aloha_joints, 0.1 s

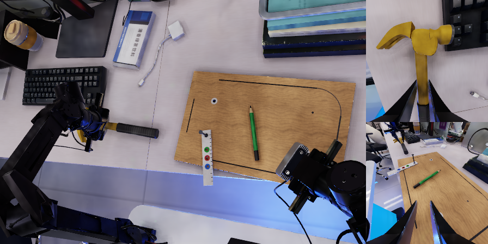R joints 31 77 17 30 -27 -15, 239 -66 71, 42 78 -47, 88 -47 1, 27. L joints 26 99 63 -40 -11 -57, 300 481 40, 10 25 -96, 99 -11 7, 23. Camera 156 -177 830, 18 44 -88, 14 -90 -42
[0.457, 1.727, 1.096, -0.690, -0.188, -1.000, 0.26, 0.537, 1.339, 0.297, 0.522, -0.468, -0.265, 0.30]

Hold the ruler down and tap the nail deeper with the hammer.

[0.454, 1.796, 1.105, -0.716, -0.234, -1.100, 0.00, 0.537, 1.339, 0.297, 0.522, -0.468, -0.265, 0.32]
